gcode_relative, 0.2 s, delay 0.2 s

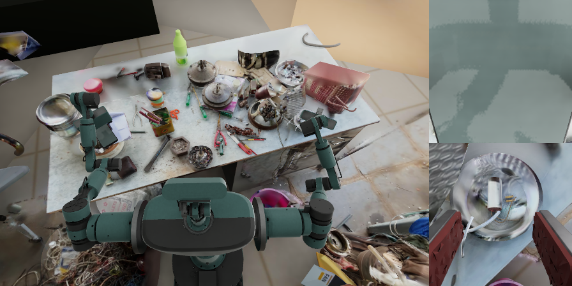R 541 -572 186, 57 -28 -77, -45 -90 -1, 39. L 509 519 154, 4 3 -100, 61 -79 0, 81. Camera -138 -47 1189, 48 -1 -88, -2 -100 0

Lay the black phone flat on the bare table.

T1 G91 G1 X0.0 Y0.0 Z0.0 A0.0 B0.0 C0.0 S38.1
T2 G91 G1 X-19.3 Y16.4 Z17.0 A-0.5 B0.3 C5.3 S39.4
